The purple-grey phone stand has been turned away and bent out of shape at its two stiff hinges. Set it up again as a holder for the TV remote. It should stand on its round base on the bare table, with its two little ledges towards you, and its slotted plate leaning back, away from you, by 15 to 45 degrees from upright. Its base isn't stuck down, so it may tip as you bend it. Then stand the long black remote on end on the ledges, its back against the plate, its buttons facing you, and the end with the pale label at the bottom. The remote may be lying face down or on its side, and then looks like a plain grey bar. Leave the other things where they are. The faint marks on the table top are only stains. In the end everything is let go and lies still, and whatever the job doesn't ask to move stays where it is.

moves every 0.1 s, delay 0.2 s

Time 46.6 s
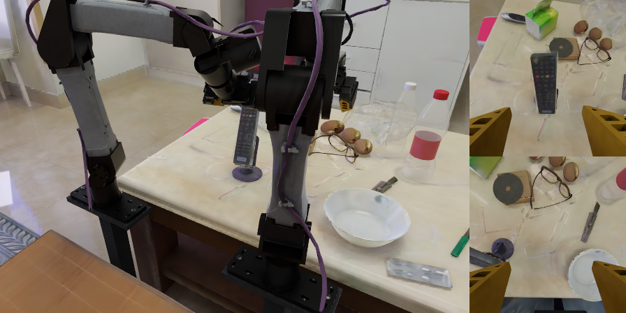C530 R549574434524590536588495453090 L506571450532570564592494461077

hold
hold
hold
hold
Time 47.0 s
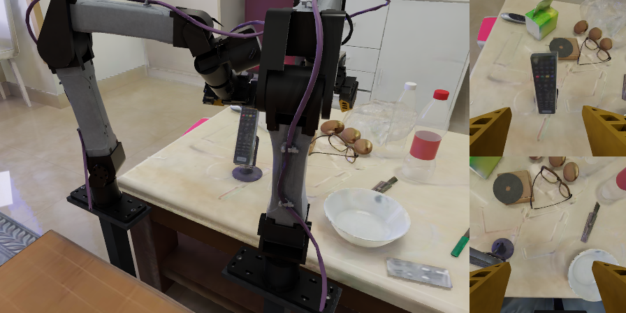C530 R549574434524590536588495453090 L506571450532570564592494461077

done
